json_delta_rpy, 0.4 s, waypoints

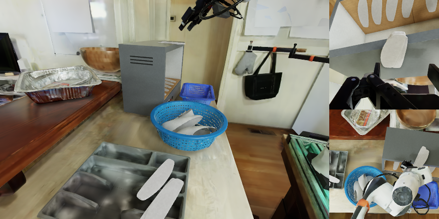R 661 -222 412, 64 -17 -75, 24 97 -1, 69. Camera 403 608 401, 35 -83 -44, -92 -40 4

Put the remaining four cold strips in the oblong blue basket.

{"arm": {"position": {"x": 73.9, "y": -26.7, "z": -32.1}, "rotation": {"roll": 1.3, "pitch": 3.2, "yaw": -4.1}}}
